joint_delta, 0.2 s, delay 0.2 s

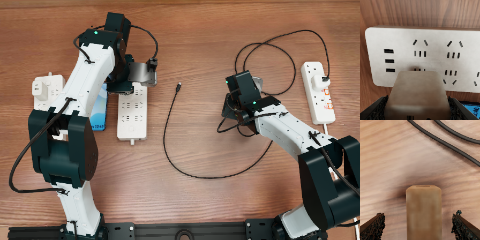R joints 20 99 53 -22 13 32, 353 -164 40, 40 -9 -91, -26 -97 -2, 58. L joints -10 120 99 -65 1 80, 411 170 100, 7 -4 -100, -100 0 -7, 47. Camera 47 29 905, 30 -1 -95, -3 -100 0

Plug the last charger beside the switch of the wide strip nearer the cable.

R499507485506498488499 L503508501498502504456
